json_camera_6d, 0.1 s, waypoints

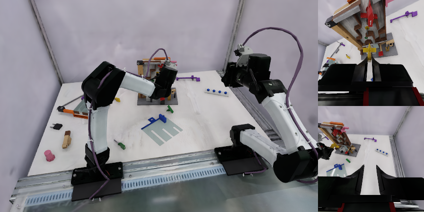R 307 -125 865, -22 -41 89, 98 -14 17, 38. L -3 -104 1015, -8 -38 92, 94 28 20, 11. Camera 727, 0 -77 -63
{"right": {"position": [0.307, -0.125, 0.865], "rotation": [-0.053, -0.900, -0.432, 0.975, -0.140, 0.172], "gripper": 0.038}, "left": {"position": [-0.003, -0.104, 1.015], "rotation": [0.330, -0.883, -0.334, 0.940, 0.277, 0.198], "gripper": 0.011}}

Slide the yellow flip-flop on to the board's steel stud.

{"right": {"position": [0.307, -0.125, 0.865], "rotation": [-0.047, -0.906, -0.420, 0.977, -0.130, 0.171], "gripper": 0.039}, "left": {"position": [-0.002, -0.118, 1.012], "rotation": [0.279, -0.879, -0.387, 0.956, 0.215, 0.201], "gripper": 0.000}}
